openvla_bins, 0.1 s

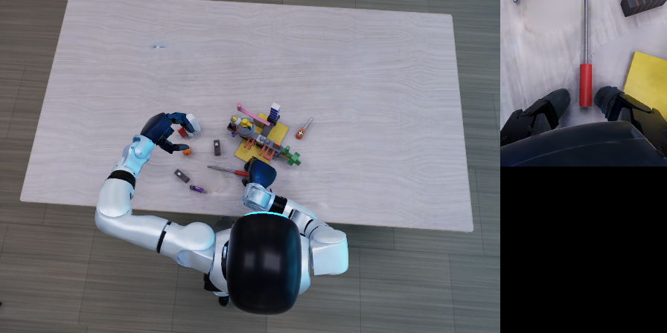R -11 28 999, -45 11 89, 21 -95 22, 26, tips -17 73 127, -16 106 125, -51 51 54. L -176 -81 847, 74 28 62, 26 -96 13, 35, tips 4 60 127, 4 104 133, 43 43 56. Camera 996, 0 -23 -97

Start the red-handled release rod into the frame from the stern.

127 128 130 128 128 128 85 128 128 128 128 128 128 128 128 128 128 128 128 128 128 128 109 128 128 128 128 128 128 128 128 128
